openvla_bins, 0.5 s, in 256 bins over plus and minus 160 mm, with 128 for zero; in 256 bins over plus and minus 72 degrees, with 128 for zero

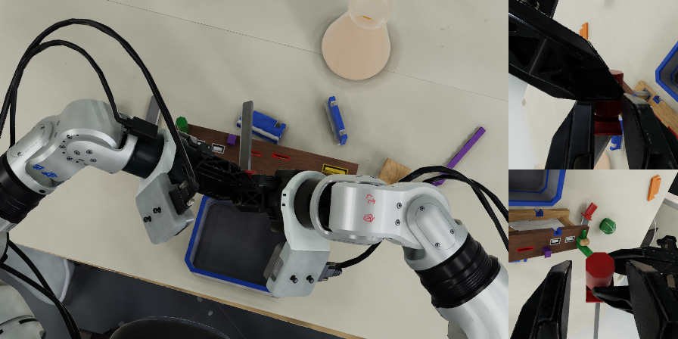R -3 31 699, -58 -1 81, -81 -11 -58, 32. L -15 19 706, 82 33 46, -57 48 67, 15. Camera 918, 0 -25 -97

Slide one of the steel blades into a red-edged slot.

128 128 128 127 128 127 0 128 128 128 128 128 128 0
